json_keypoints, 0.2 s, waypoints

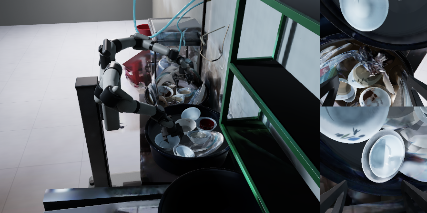R 345 -294 262, 24 12 -96, 97 2 24, 72. L 482 174 348, 1 -9 -100, -96 -28 1, 89. Camera 99 -1529 1352, 11 82 -56, 99 -13 0
{"right": {"points": [315.7, -308.6, 377.8, 299.9, -294.9, 251.0, 389.3, -293.1, 273.5]}, "left": {"points": [480.6, 184.3, 467.9, 429.7, 158.2, 349.2, 534.3, 188.8, 347.6]}}

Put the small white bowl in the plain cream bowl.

{"right": {"points": [318.5, -308.8, 394.7, 295.7, -295.8, 265.4, 401.7, -294.3, 293.3]}, "left": {"points": [481.1, 183.1, 467.7, 429.5, 157.8, 348.9, 535.1, 188.0, 347.5]}}
